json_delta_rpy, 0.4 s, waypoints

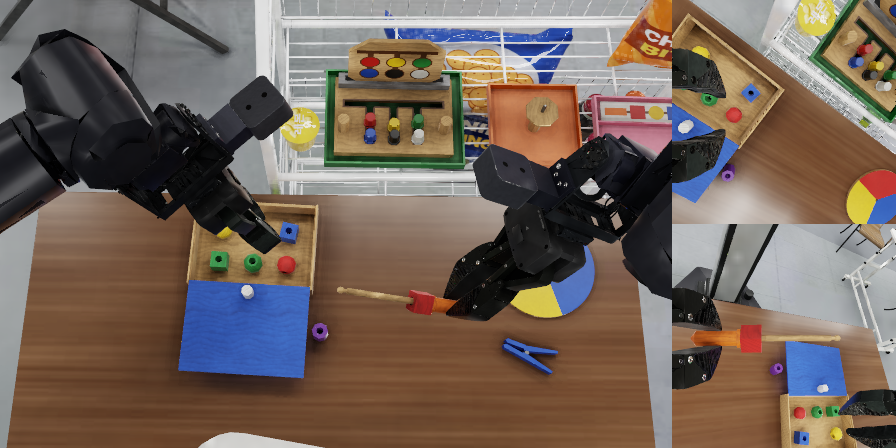R 332 -149 194, -33 57 -76, 93 7 -35, 16. L 441 70 143, -2 -35 -94, -83 -52 21, 35. Camera 148 -12 1070, 31 0 -95, -2 -100 0

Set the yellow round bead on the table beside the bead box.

{"right": {"position": {"x": 0.1, "y": 0.0, "z": 0.0}, "grip": 0.00}, "left": {"position": {"x": 33.9, "y": 70.3, "z": -57.7}, "rotation": {"roll": 10.4, "pitch": -7.8, "yaw": -17.6}}}
